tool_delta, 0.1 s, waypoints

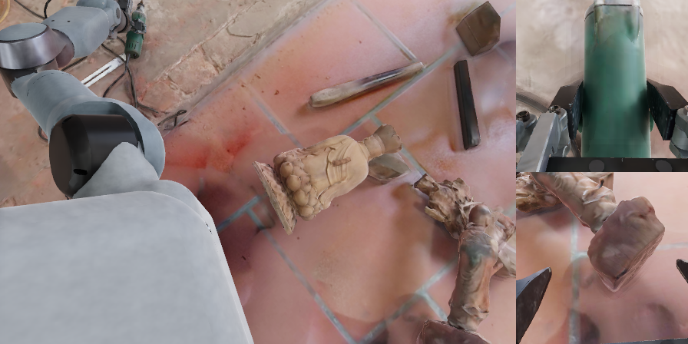R 391 960 -224, 67 58 46, 58 -1 -82, 101. L -396 1116 764, 2 90 44, 100 0 -5, 48. Camera 1195, 0 97 25, 100 0 0

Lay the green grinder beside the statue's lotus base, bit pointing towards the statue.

L502500496499500500458
